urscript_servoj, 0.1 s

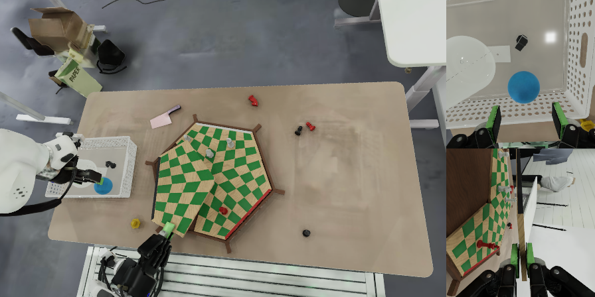R joints 29 28 63 -114 -86 69 41, 318 69 189, 91 -33 -25, 26 -1 97, 8. L joints -3 -14 2 -140 1 126 0, 450 399 102, 0 0 -100, 0 -100 0, 67. Camera 296 -200 853, 33 21 -92, 8 -98 -19
servoj([0.5065, 0.4806, 1.1037, -1.9882, -1.5070, 1.2044, 0.7202]) # right
rq_move(230) # right
servoj([-0.0575, -0.2452, 0.0375, -2.4348, 0.0130, 2.1968, 0.0030]) # left
rq_move(47) # left

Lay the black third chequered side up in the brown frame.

servoj([0.6733, 0.5892, 0.9531, -2.0255, -1.6794, 1.1704, 0.8627]) # right
rq_move(255) # right
